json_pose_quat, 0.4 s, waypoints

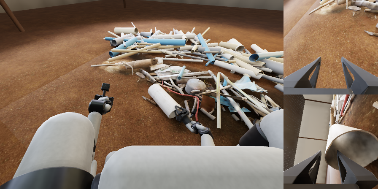R 541 -193 117, 88 48 1, 7 -10 -99, 44. L 530 298 222, 74 15 -66, -1 -97 -24, 59. Base. Camera 63 62 762, 69 0 -72, 0 -100 1
{"right": {"position": [0.541, -0.193, 0.117], "rotation": [0.588, -0.625, 0.323, -0.400], "gripper": 0.044}, "left": {"position": [0.530, 0.298, 0.222], "rotation": [0.108, -0.908, 0.053, -0.401], "gripper": 0.059}, "base": [0.000, 0.000, 0.000]}

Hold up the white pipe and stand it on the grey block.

{"right": {"position": [0.568, -0.185, 0.122], "rotation": [0.585, -0.626, 0.322, -0.402], "gripper": 0.000}, "left": {"position": [0.531, 0.298, 0.222], "gripper": 0.060}}
